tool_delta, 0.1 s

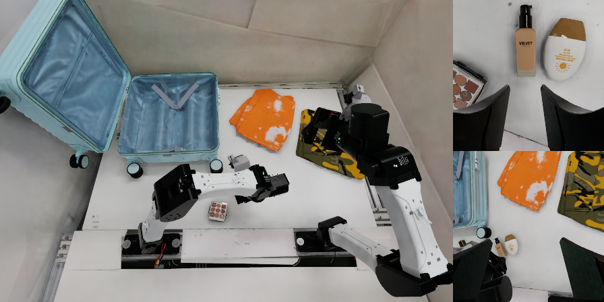R 265 599 415, -16 52 84, 95 30 -1, 95. L 50 877 340, -24 82 51, 91 1 41, 43. Camera 941, -1 86 51, 100 1 0

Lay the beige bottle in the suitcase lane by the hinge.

R510489505506505497501 L507499496500501500501
